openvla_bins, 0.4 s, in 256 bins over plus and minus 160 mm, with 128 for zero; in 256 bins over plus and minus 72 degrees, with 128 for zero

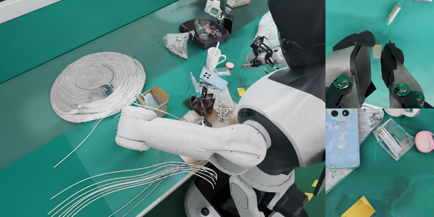R 452 -264 1262, -65 -11 75, 59 -70 40, 120. L -104 189 1178, 0 56 83, 69 -61 40, 5. Camera 1106, 0 -56 -83

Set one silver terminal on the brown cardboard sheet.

128 128 128 128 128 128 255 178 107 106 127 111 104 0
